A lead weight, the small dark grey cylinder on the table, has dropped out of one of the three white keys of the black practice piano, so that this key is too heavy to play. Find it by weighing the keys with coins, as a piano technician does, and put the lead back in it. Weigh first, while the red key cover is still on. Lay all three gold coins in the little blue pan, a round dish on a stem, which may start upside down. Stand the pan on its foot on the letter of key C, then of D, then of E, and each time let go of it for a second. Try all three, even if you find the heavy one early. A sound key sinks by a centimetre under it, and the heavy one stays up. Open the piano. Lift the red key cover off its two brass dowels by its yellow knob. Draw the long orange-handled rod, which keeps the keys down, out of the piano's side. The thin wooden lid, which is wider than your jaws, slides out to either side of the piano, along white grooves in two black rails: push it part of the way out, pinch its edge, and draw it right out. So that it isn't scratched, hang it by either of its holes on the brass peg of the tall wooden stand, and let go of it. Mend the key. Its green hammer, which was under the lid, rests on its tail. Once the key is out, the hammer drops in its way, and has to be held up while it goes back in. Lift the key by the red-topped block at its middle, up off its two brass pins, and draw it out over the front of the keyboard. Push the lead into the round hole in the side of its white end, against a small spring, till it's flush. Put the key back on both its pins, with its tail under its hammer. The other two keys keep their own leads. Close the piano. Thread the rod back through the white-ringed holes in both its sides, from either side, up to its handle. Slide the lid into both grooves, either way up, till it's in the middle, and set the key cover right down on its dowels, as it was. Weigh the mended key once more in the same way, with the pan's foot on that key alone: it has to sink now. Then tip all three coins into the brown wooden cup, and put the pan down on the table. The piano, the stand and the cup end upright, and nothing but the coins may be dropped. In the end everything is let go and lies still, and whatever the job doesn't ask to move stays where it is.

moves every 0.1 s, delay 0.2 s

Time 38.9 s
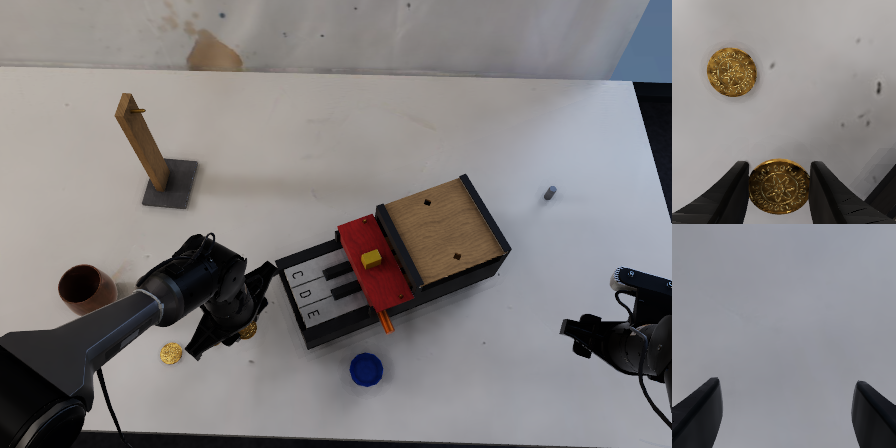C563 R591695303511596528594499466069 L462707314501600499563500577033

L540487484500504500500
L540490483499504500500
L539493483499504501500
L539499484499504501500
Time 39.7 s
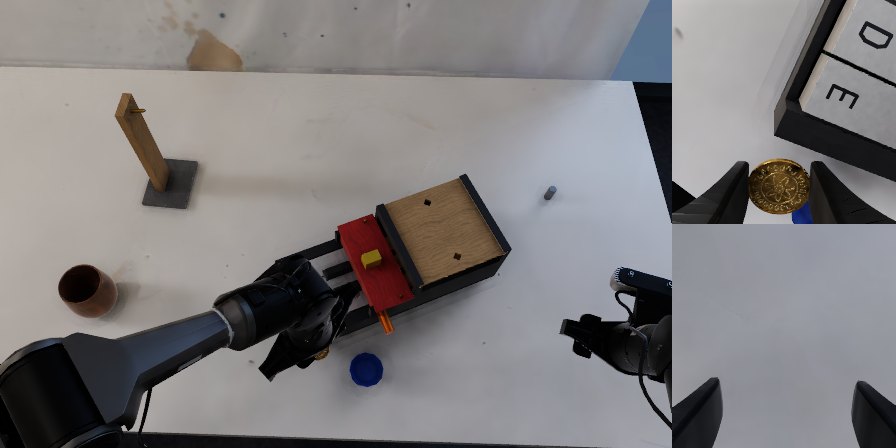C563 R591695303511596528594499466069 L490702304503600500572497570033

L527511490500503502500
L521509492499503501500
L516506494
L512507495
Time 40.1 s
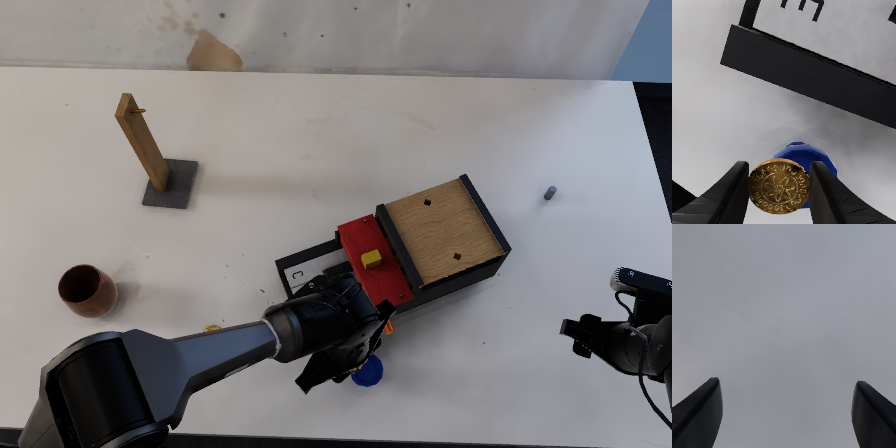C563 R591695303511596528594499466069 L501706301502600500575498567033

L509508496500501501500
L507508496
L507507497
L507506498
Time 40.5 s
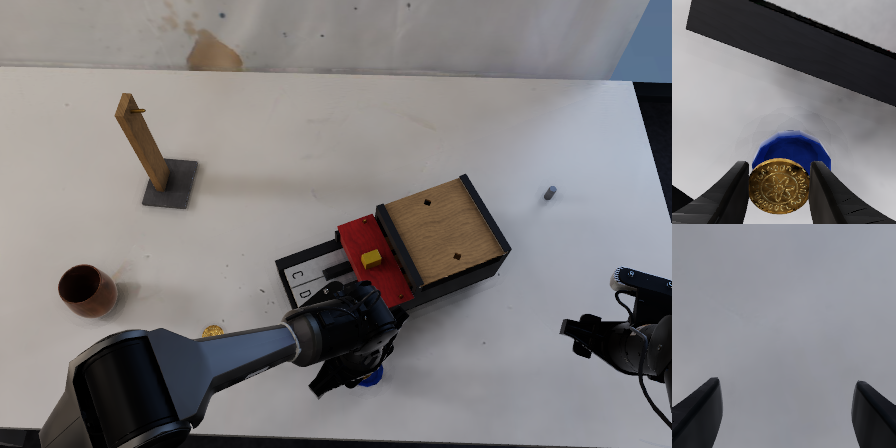C563 R591695303511596528594499466069 L504709299501600500576500565033

L508506498
L508506498501502499500
L507504499
L505502499
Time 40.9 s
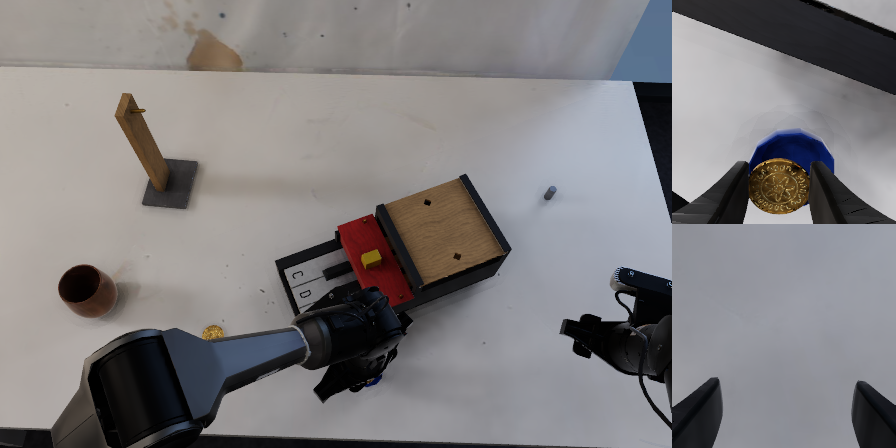C563 R591695303511596528594499466069 L505711299500600499576501565033

L503500500
L502499500
L502499500
L502499500
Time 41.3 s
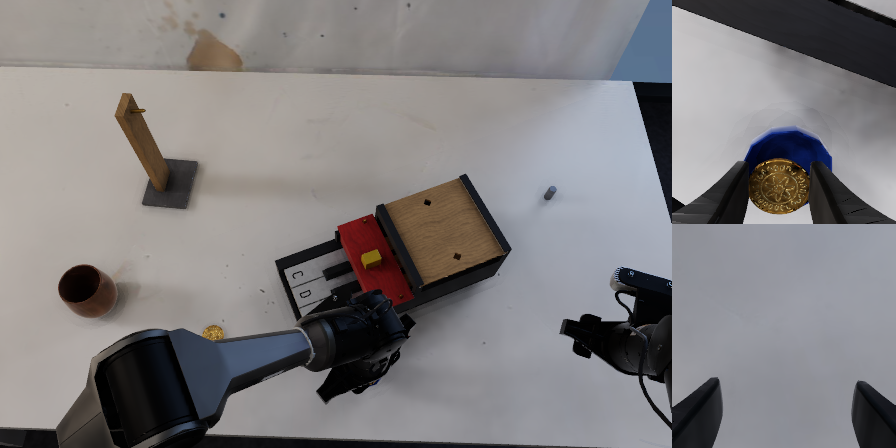C563 R591695303511596528594499466069 L507712298500600500576500565033

L502499500
L502499500
L502499500
L502499500
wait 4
L500500503
L499499506499501501500
L498499505
L497500504
L496501502499499501514
L496502500499499501511
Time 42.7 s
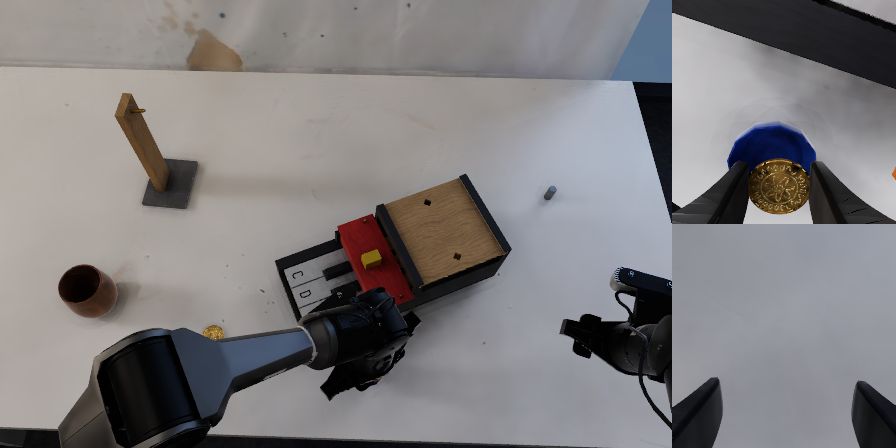C563 R591695303511596528594499466069 L508711300502600501578498563033

L496502500499499501506
L496502500
L496501500
L496501500
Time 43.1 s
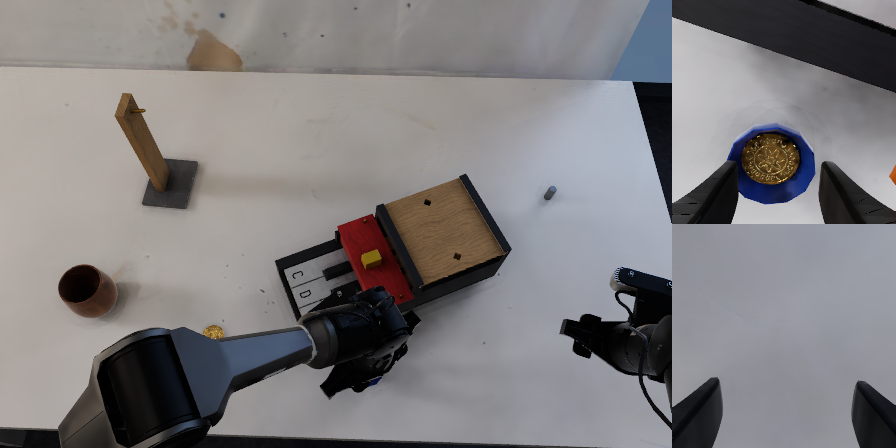C563 R591695303511596528594499466069 L508711300502600501578498563044

L487488501
L478475502
L465472504
L457474504
L454481504
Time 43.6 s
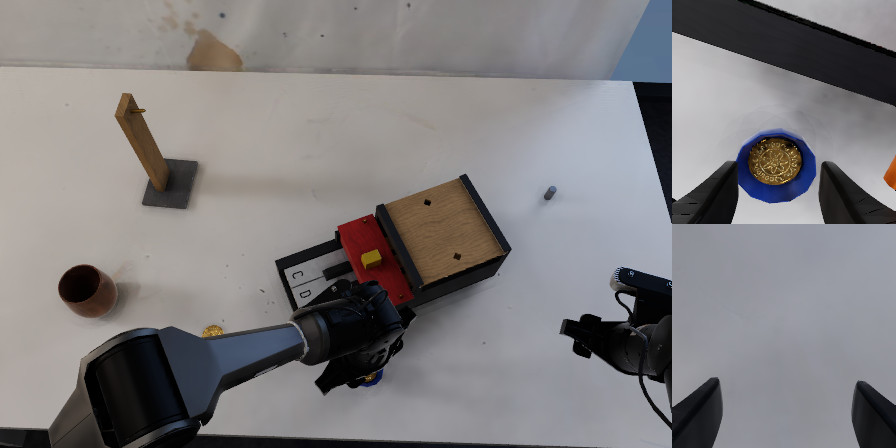C563 R591695303511596528594499466069 L505708301502600501577498563044

L453487504
L452491504499499501500
L452493504
L454499505499499500506
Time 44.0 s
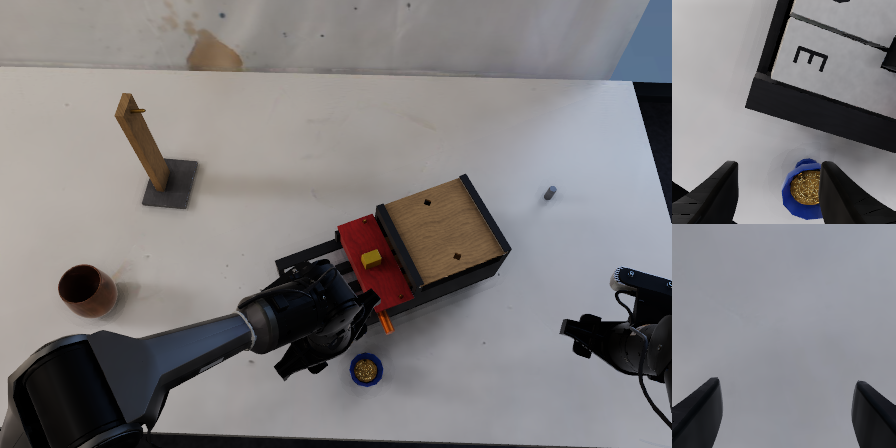C563 R591695303511596528594499466069 L492701304502600501577498564044

L456503507499500499506
L457507507
L459511508500500499500
L461514508
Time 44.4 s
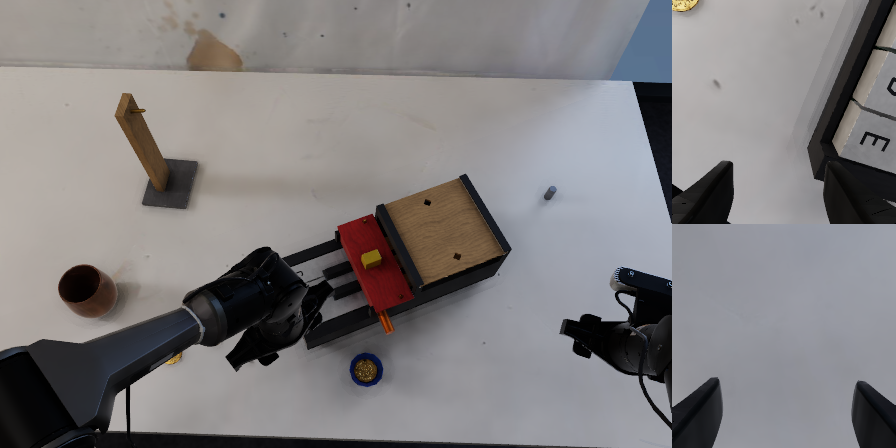C563 R591695303511596528594499466070 L476701307500600500577500564050

L462515508500499499500
L462516508
L466516507501499499500
L471514505
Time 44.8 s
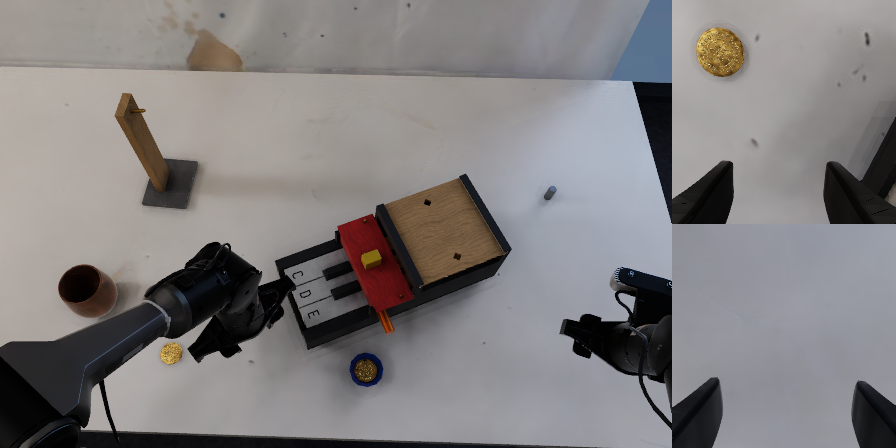C563 R591695303511596528594499466070 L463706311499600500577501564050

L477512504
L484508502
L487507501500499500500
L489507500
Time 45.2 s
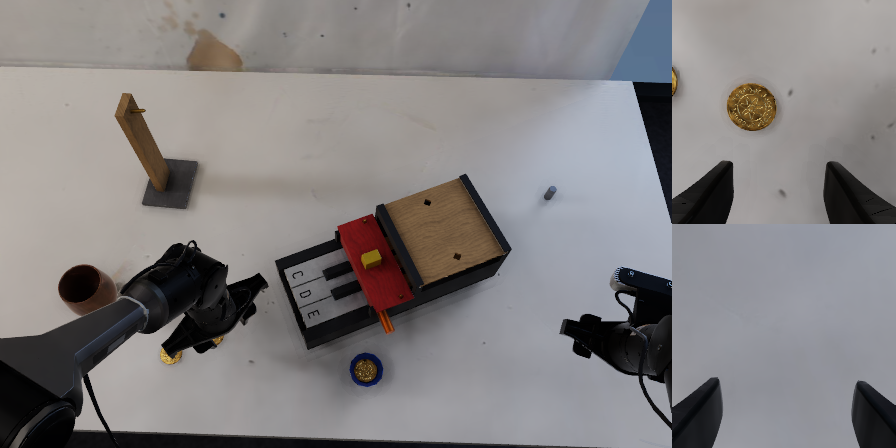C563 R591695303511596528594499466070 L453711313500600501577500564050

L489507500
L489507499
L490508498
L491508498
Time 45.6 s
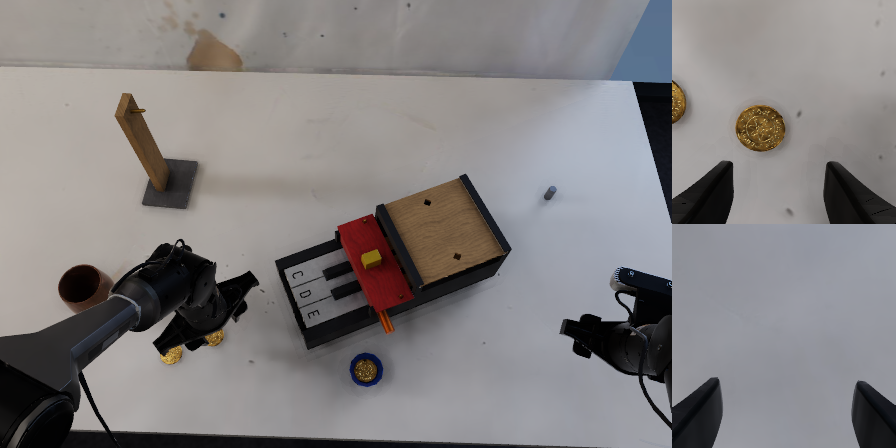C563 R591695303511596528594499466070 L450712315500600502577499564050

L491508498
L492507498
L494506497
L497504496
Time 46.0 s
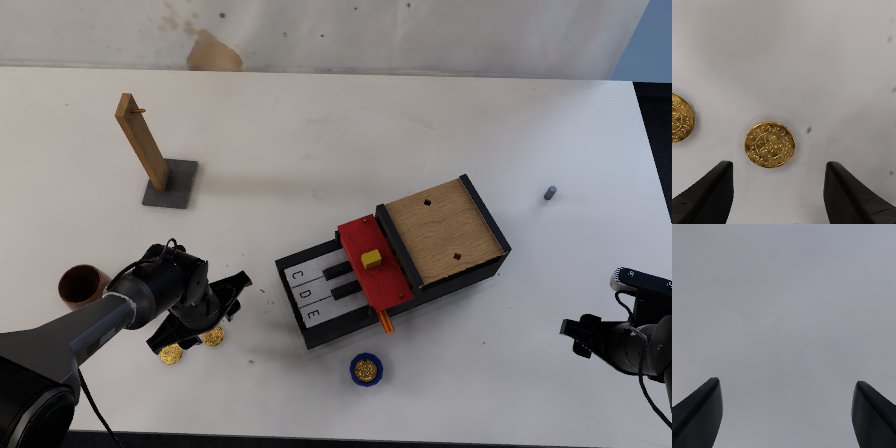C563 R591695303511596528594499466070 L447713315499600502577499564050

L499503496
L499503496
L499503496
L499503496
L499503496
L499503496
L499503496
L500502497
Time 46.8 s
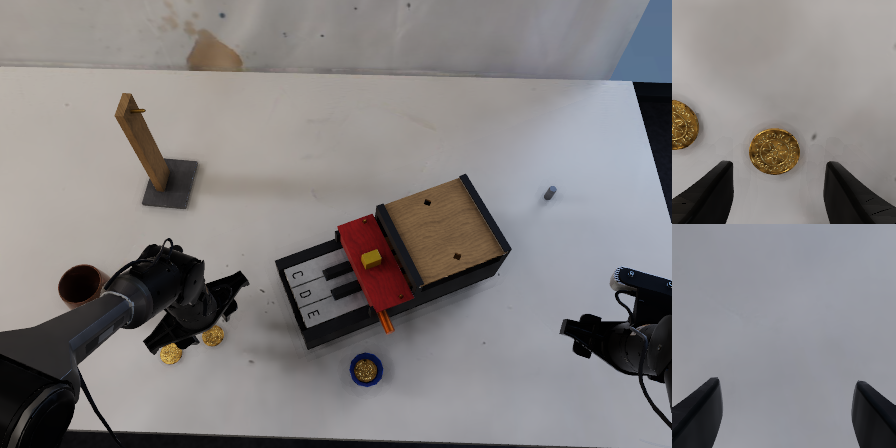C563 R591695303511596528594499466070 L446714315499600501577500564050

hold
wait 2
L500509500
L500518500
L500521501
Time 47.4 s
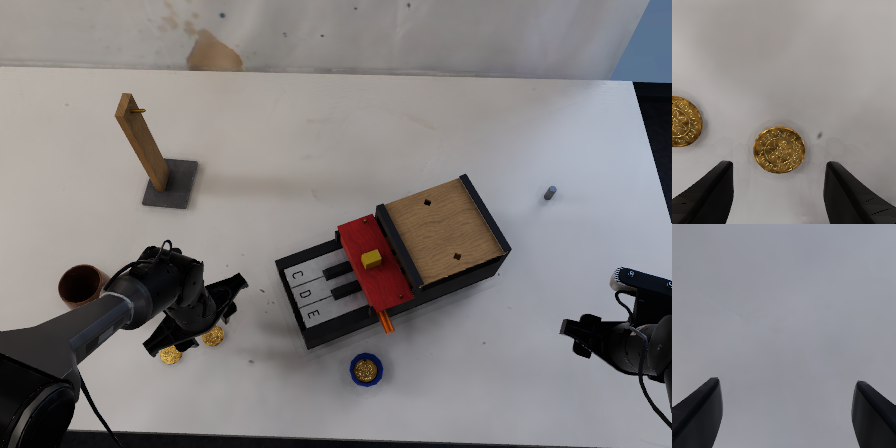C563 R591695303511596528594499466070 L446715315500600500576500565050

L500519501
L501514501
L500511501
L500508501
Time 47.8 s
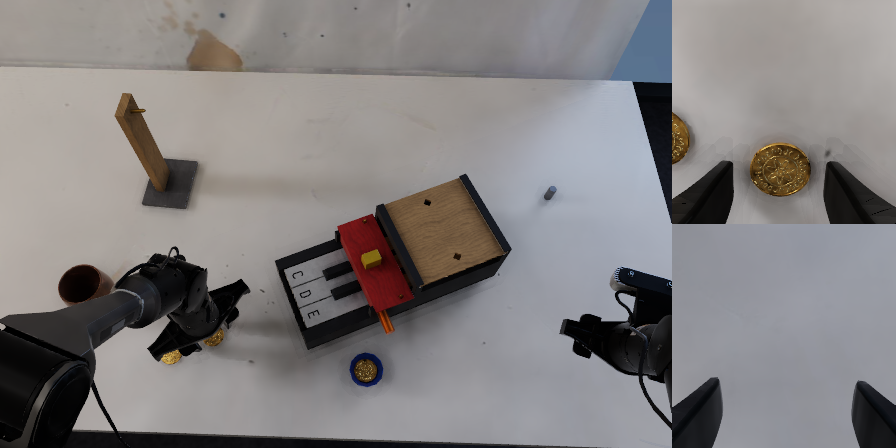C563 R591695303511596528594499466070 L446721315500600500576500565050

L500506501
L501505500
L501504500
L500504501500499500495
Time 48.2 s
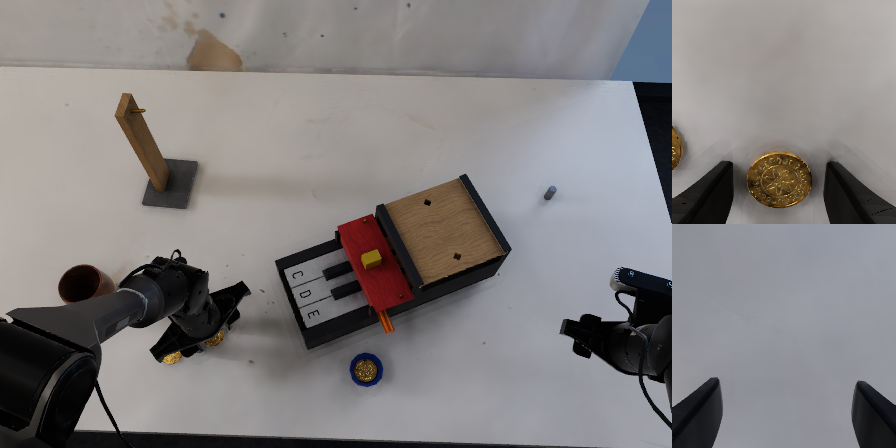C563 R591695303511596528594499466070 L446722315500600500576500565050

L500504501500499500495
L500504501501499500490
L501504501501500500490
L501504501501500500490
L501504502501500500490
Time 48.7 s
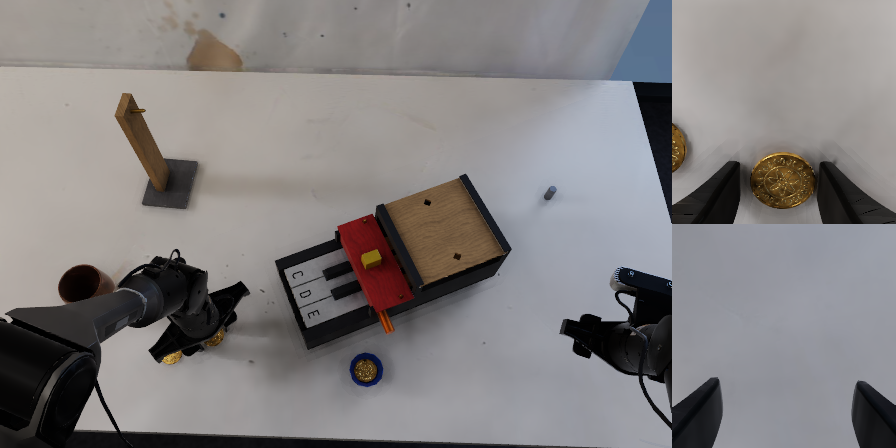C563 R591695303511596528594499466070 L445723314499600500576501565040

L501504502501500500490
L502504502501500499490
L502504502501500500495
L501504502501500500495
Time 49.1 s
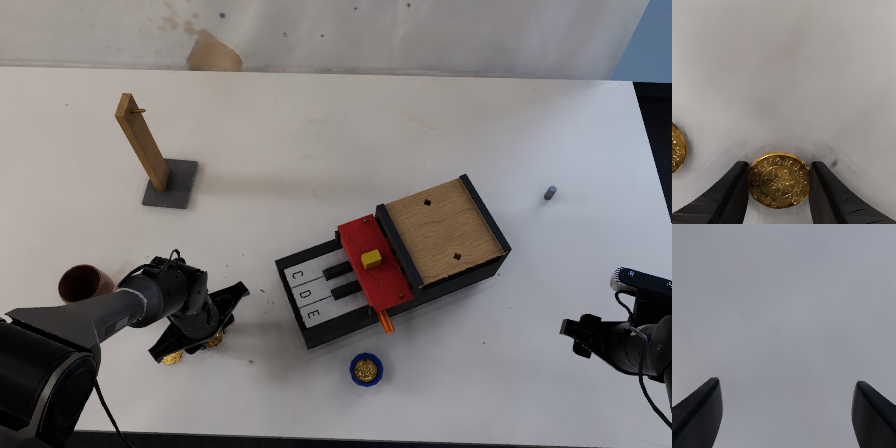C563 R591695303511596528594499466070 L445723314499600500576501565033

L506487500501501499495
L511470499501503499505
L524465495500507500500
L533466493500511500500
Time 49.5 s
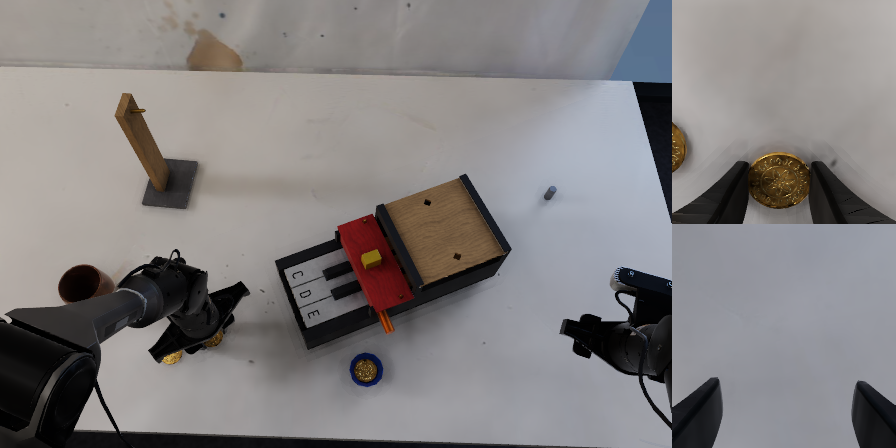C563 R591695303511596528594499466070 L446722314500600500576500565033

L538471490500512500500
L529478492500510500500
L529479492500510500500
L532478492501511500500
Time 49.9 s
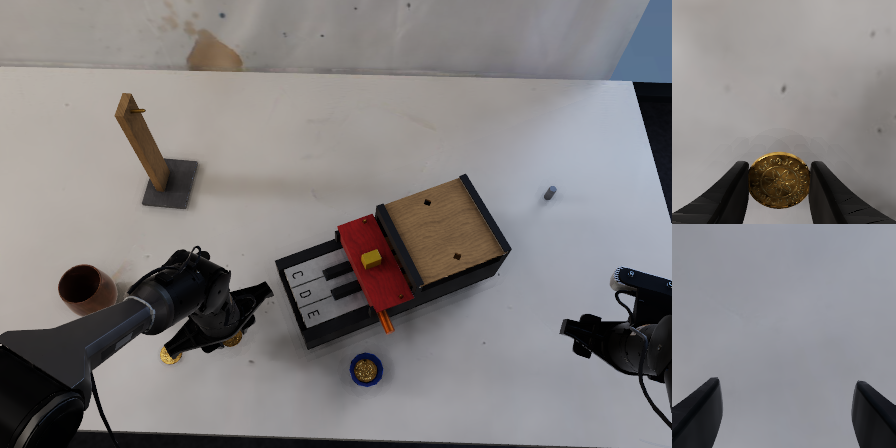C563 R591695303511596528594499466070 L456713312501600500583500556033

L537476490501512500500
L529479493501509500500
L529481492501510500500
L533482491501511500500
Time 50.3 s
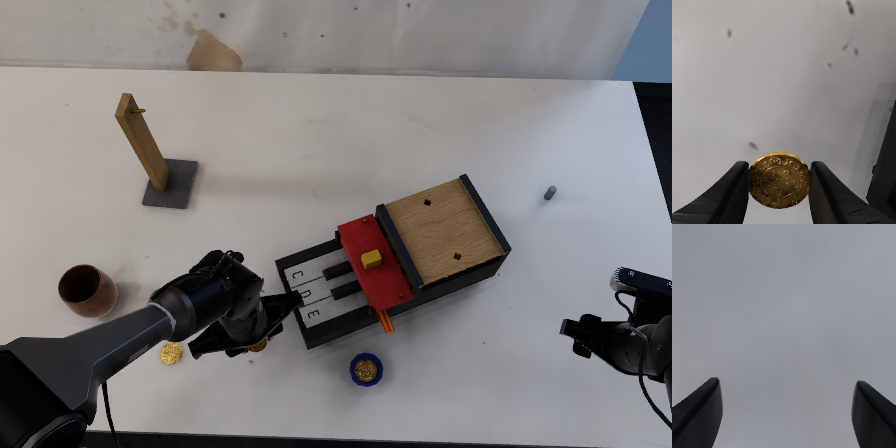C563 R591695303511596528594499466070 L467708309501600499589499546033

L538482490501513500500
L529487492501510501500
L530493492501511502500
L533498492501512502500
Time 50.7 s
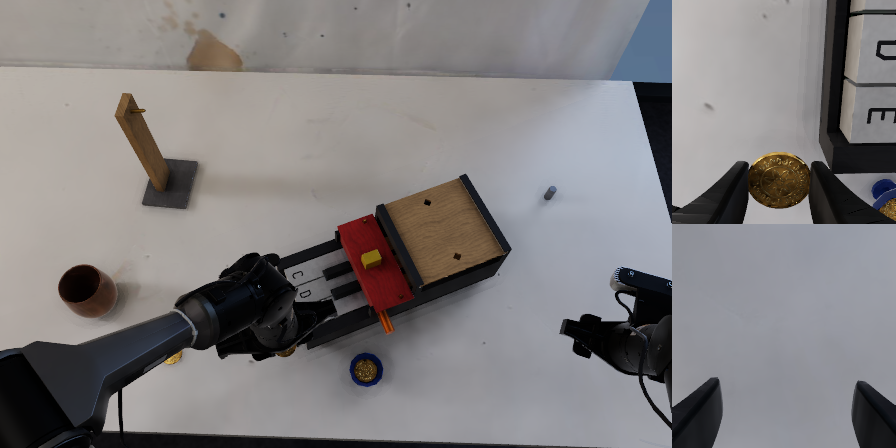C563 R591695303511596528594499466070 L478703306503600500594497534033

L540500492501513502500
L530499494501510501500
L530503495501510501500
L530506496501510501500
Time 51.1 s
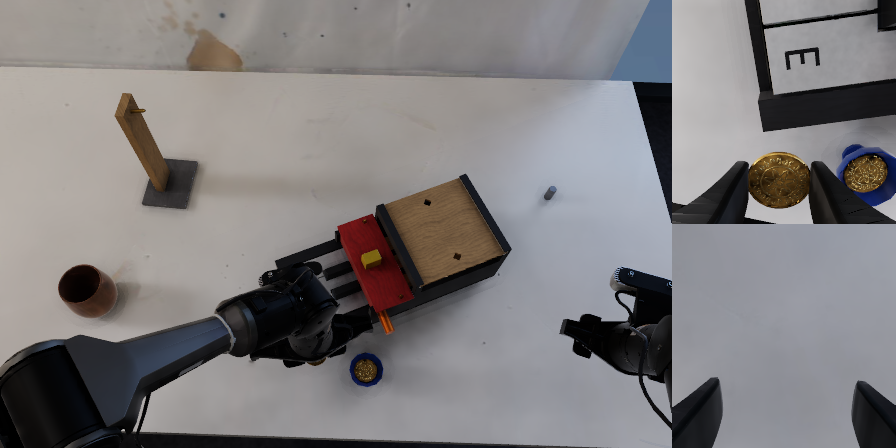C563 R591695303511596528594499466070 L490703302503600500598498522033

L531507496501511501500
L527505497502510501500
L520503499502508501500
L515503500502506501500
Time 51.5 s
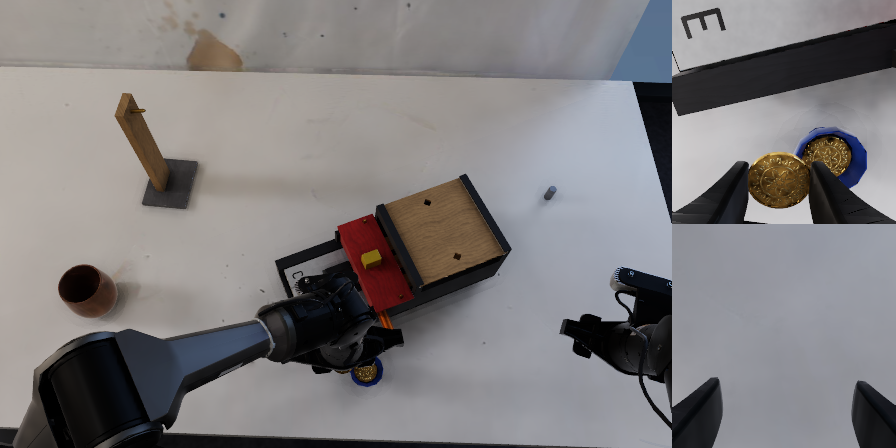C563 R591695303511596528594499466070 L499707300502600499599498513033

L512504500502505501500
L511505501502505501500
L510504501502504500500
L509503501502504500500
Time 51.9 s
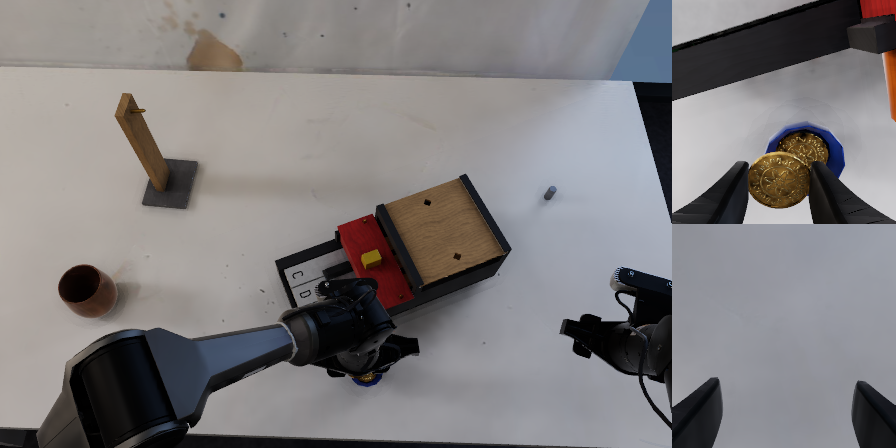C563 R591695303511596528594499466070 L504709299501600499600499507033

L510502502502504499500
L511502502502504499500
L510501503502504499500
L508499502502503499500
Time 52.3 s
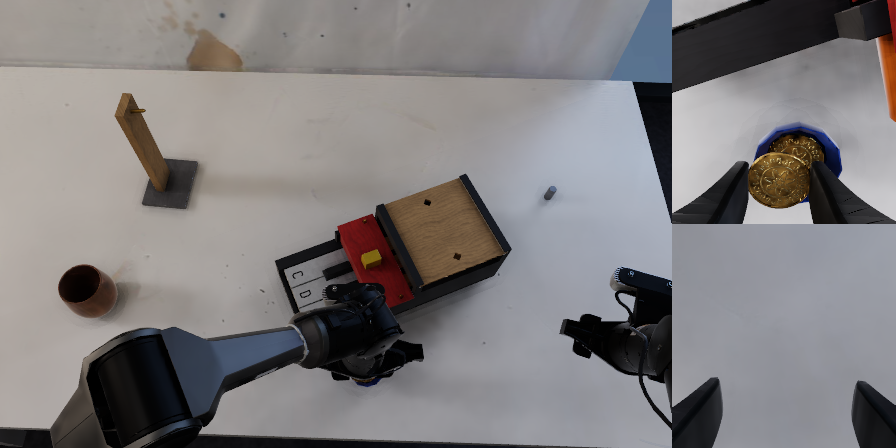C563 R591695303511596528594499466070 L505712299500600499600501505033

L506497502502502499500
L505496502502502499500
L505496503
L505496503
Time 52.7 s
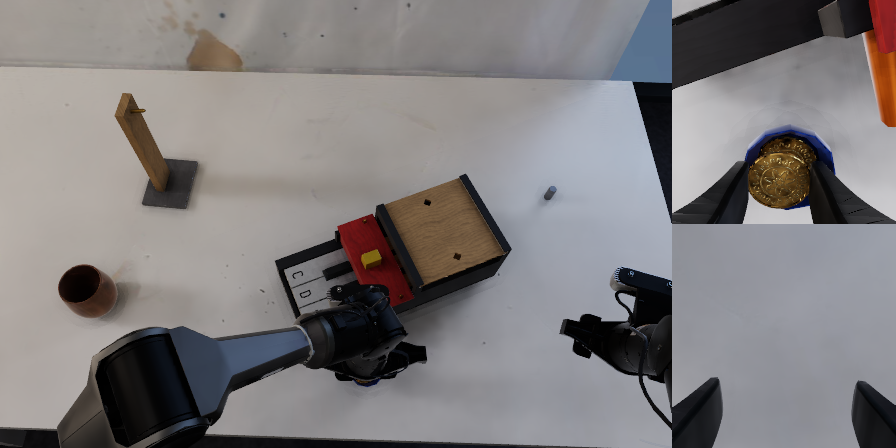C563 R591695303511596528594499466070 L506713299500600499600501503033

L505496502
L504496502
L504496502
L504496502
L504496502
L504496502
L504496502
L503497502
L502498501
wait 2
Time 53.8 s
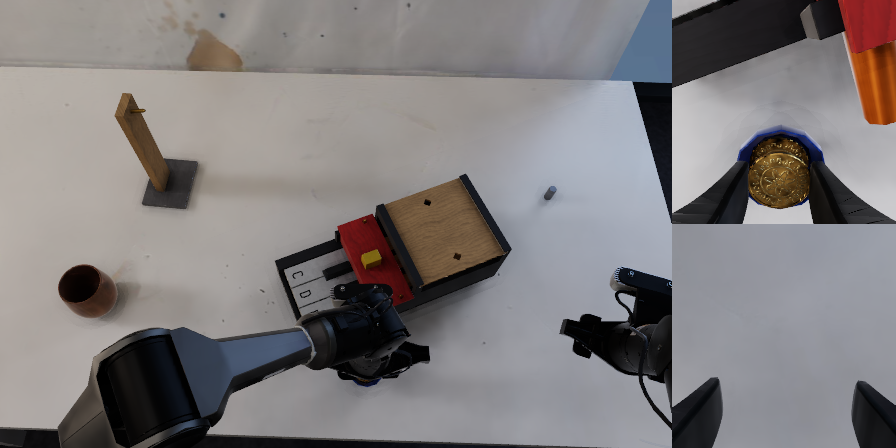C563 R591695303511596528594499466070 L507712299500600500600500502033

L500499501500500500514
L500499501500500500511
L500499501500500500506
hold
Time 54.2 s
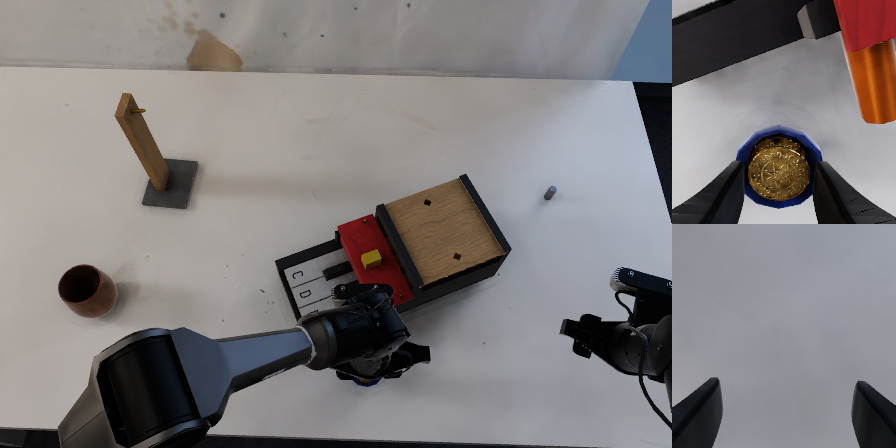C563 R591695303511596528594499466070 L507712299500600500600500502041

hold
hold
L488490499500502500500
L477481497499504500500
L464483496499506501500
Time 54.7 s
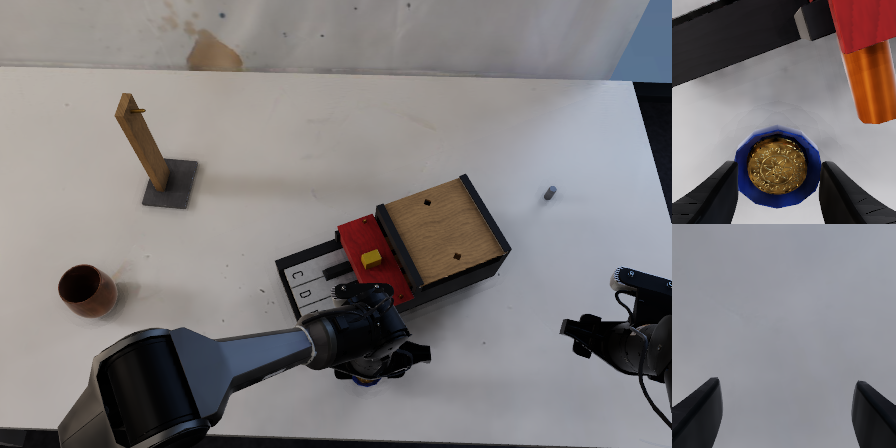C563 R591695303511596528594499466070 L508712299501600500600499501044

L456489496498507501500
L451497495497507502500
L452501497498508501500
L454502499498508500500
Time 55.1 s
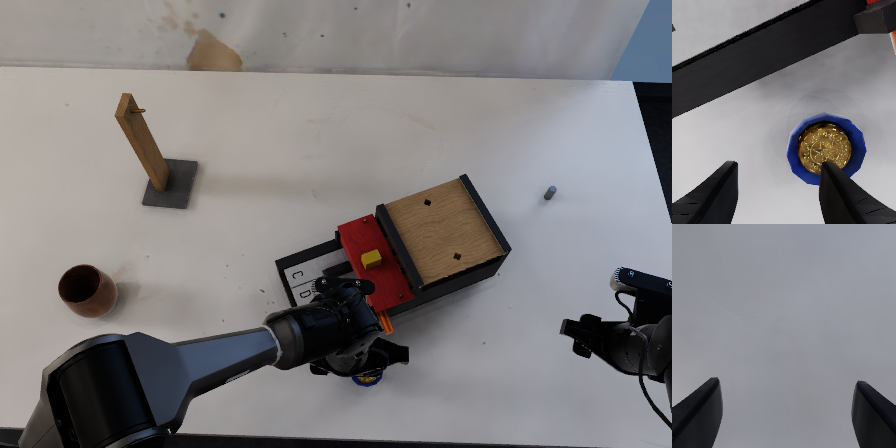C563 R591695303511596528594499466070 L497707299500600500600500493044

L456502502499508499500
L456503504499508499505
L456504504499507499505
L457505504499507499500
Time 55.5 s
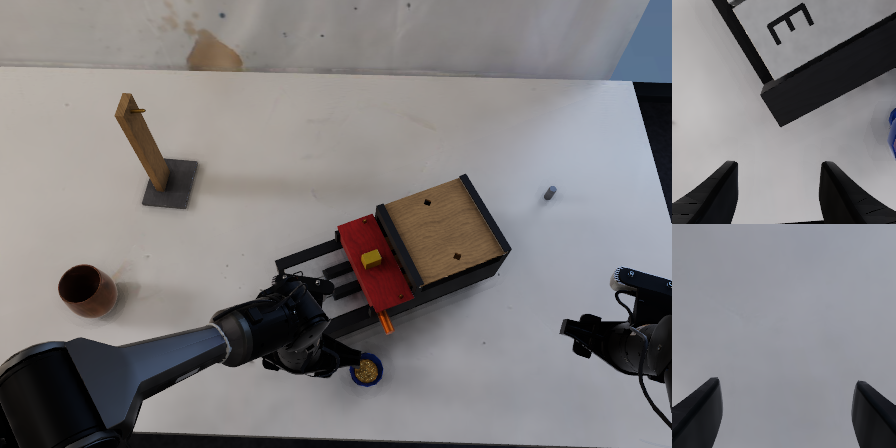C563 R591695303511596528594499466070 L482708300498600498599501483045

L457505505500507499500
L457505505500508499500
L457505505500508499500
L471504502500505499500
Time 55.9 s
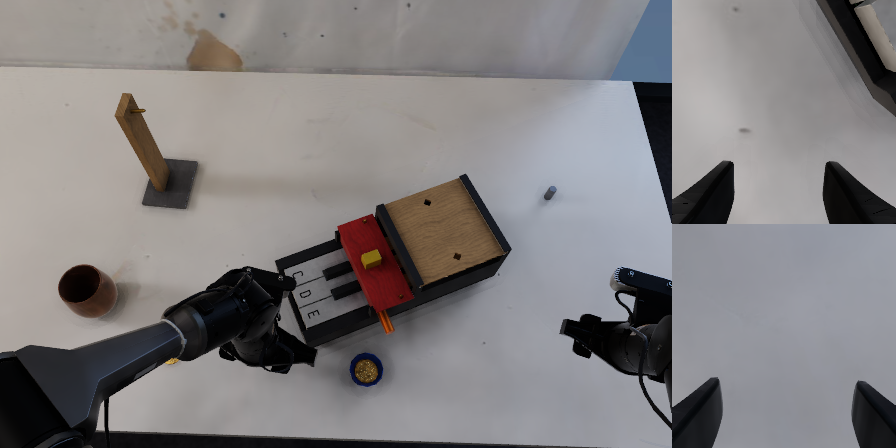C563 R591695303511596528594499466070 L467709302498600497597501474049

L472504502501505498500
L468505502501505498500
L460506503501507499500
L472504501501505499500
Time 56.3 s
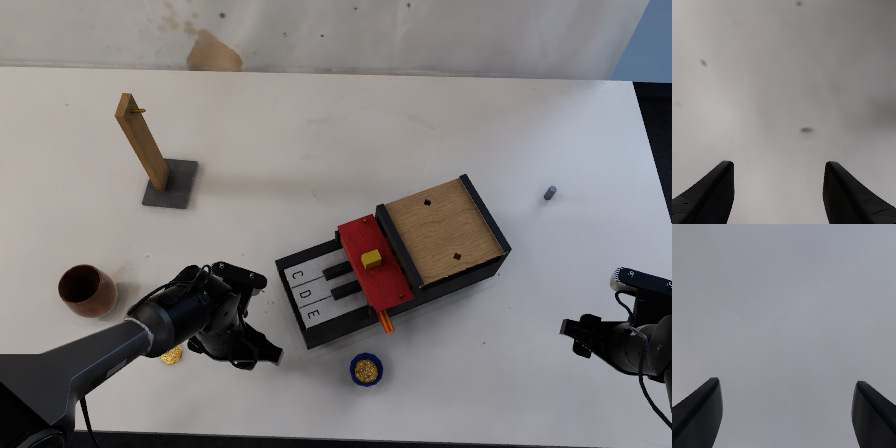C563 R591695303511596528594499466070 L456711305498600498594501467049

L472504501501505499500
L471504501501505499500
L469505501501505499500
L473505500501504499500
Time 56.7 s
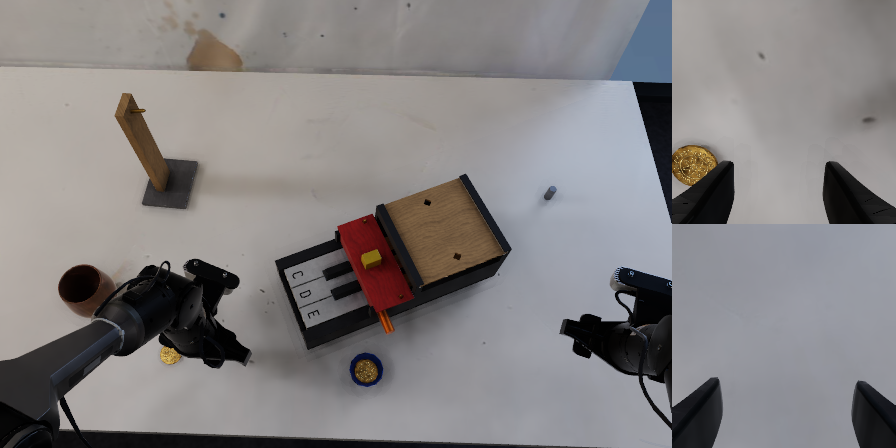C563 R591695303511596528594499466070 L445712306498600499592501460049

L482503500
L486502499501502499500
L488502499
L488502498501501499500
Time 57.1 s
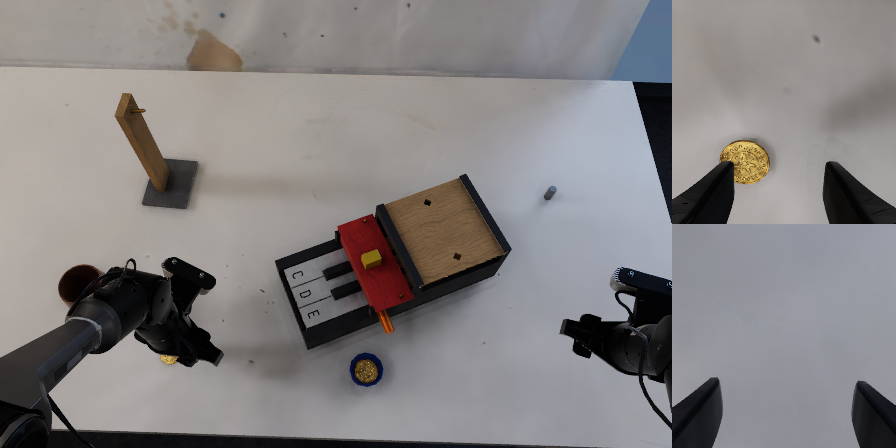C563 R591695303511596528594499466070 L437714307498600499589501454049

L490502497
L491502497500500499500
L492502497500500499500
L492502498
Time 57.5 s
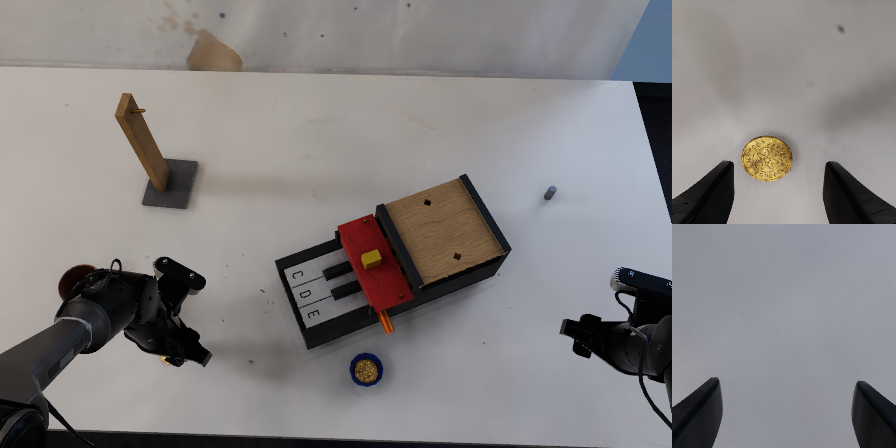C563 R591695303511596528594499466070 L433714308498600500588502452049

L493502497500500499500
L496502497
L499502496
L500502496
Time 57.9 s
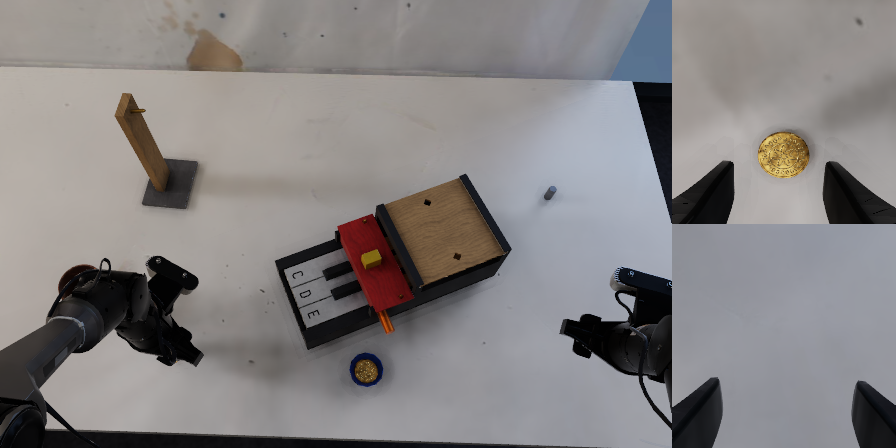C563 R591695303511596528594499466070 L430714308498600501587502450049

L500502496
L500502496
L501502496
L501502496
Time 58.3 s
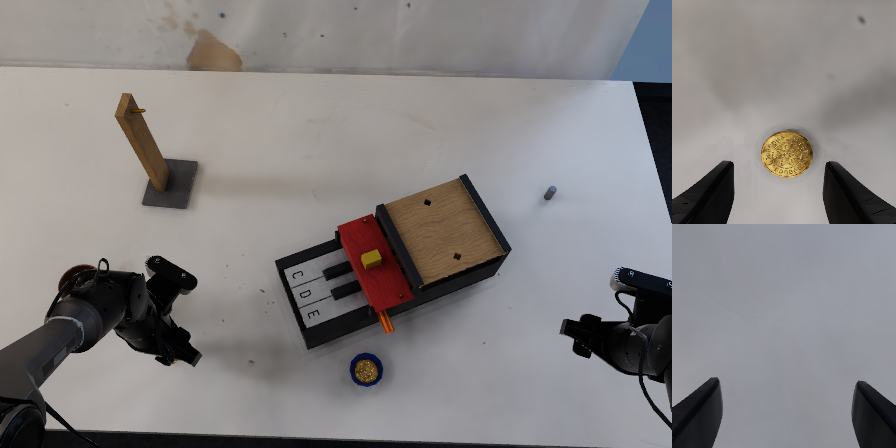C563 R591695303511596528594499466070 L430714309498600501586502450049

L501501496
L501501497
L500501497
L500501497
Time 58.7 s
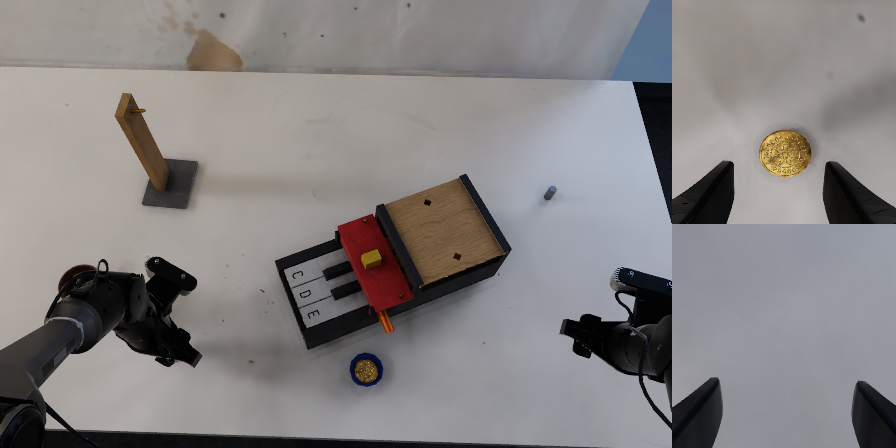C563 R591695303511596528594499466070 L430715308499600501587501450049

L501501497
L501501498
L501500498
L501500498
L501500498
L501500498
L501500498
L501500498
L500500498
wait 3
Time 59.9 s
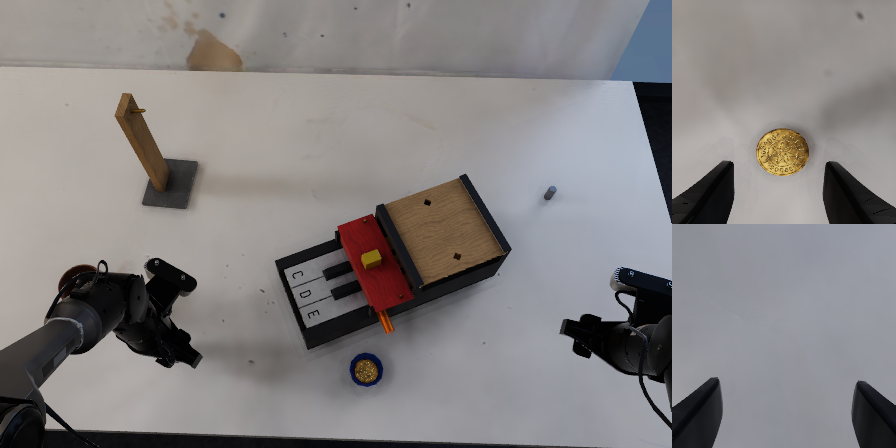C563 R591695303511596528594499466070 L430715308499600500587501451049

L500509499
L501517499
L501521500
L501521500
L501517500
L501514500
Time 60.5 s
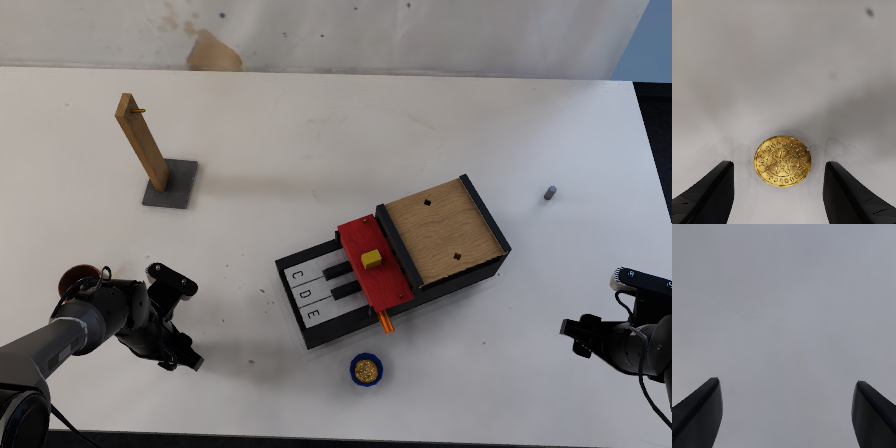C563 R591695303511596528594499466070 L430719308499600501588501452049

L502511500
L502510499
L502507499
L501505498
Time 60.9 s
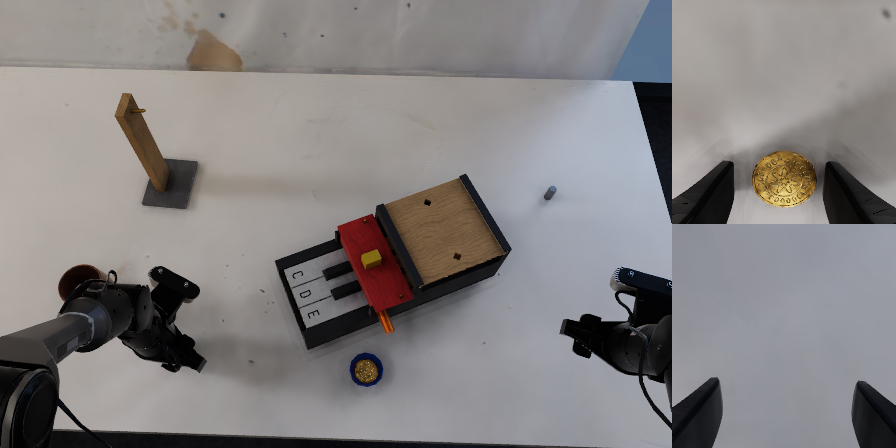C563 R591695303511596528594499466070 L430722308499600501588501453049

L501505498499500499495
L502506498499500499495
L501506498499500500490
L500505499499500500490
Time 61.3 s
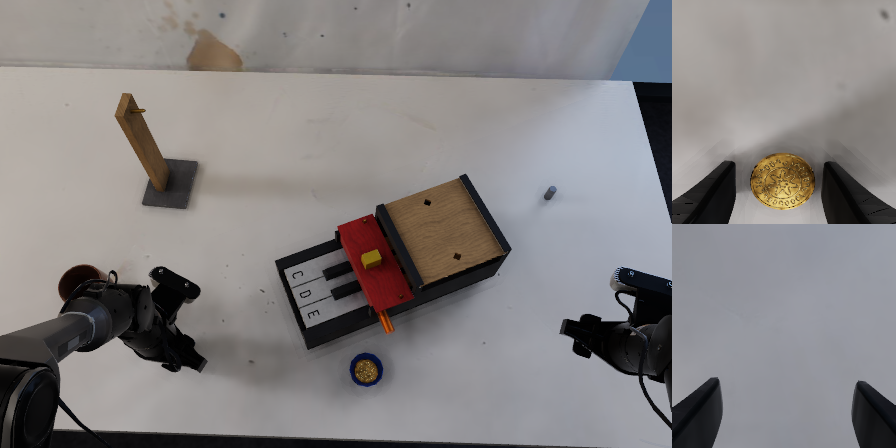C563 R591695303511596528594499466070 L430722308500600501588501452046

L500505498499500500490
L500506498498500501490
L500505497498500501490
L500505497498500500490
